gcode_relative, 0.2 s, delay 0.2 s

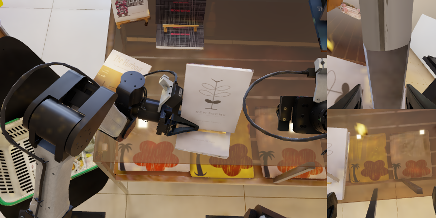R 243 -305 217, 47 -2 -88, -1 -100 2, 97. L 268 -91 74, -17 -98 -9, -92 12 37, 45. Camera 6 -12 792, 37 0 -93, 3 -100 1

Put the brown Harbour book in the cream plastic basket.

T1 G91 G1 X0.0 Y0.0 Z0.0 A0.0 B0.0 C0.0 S98.2
T2 G91 G1 X7.7 Y23.1 Z13.2 A-0.1 B0.1 C3.0 S45.5
